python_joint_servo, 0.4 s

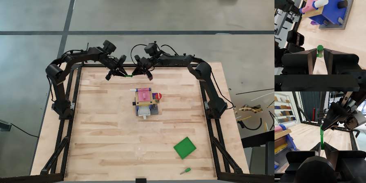R joints -43 136 93 2 -67 -38, 246 39 111, -48 84 -25, 87 49 0, 8. L joints 52 111 74 -32 57 -60, 222 94 137, -37 -78 -50, -35 62 -71, 12. Camera -302 28 1027, 42 -1 -91, 0 -100 1
right.servo_j([-0.747, 2.378, 1.629, 0.040, -1.175, -0.659])
right.gripper.move(0.008)
left.servo_j([0.903, 1.934, 1.287, -0.553, 0.996, -1.056])
left.gripper.move(0.012)

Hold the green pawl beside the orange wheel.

right.servo_j([-0.747, 2.381, 1.629, 0.038, -1.175, -0.659])
right.gripper.move(0.000)
left.servo_j([0.913, 1.930, 1.293, -0.580, 0.999, -1.038])
left.gripper.move(0.027)
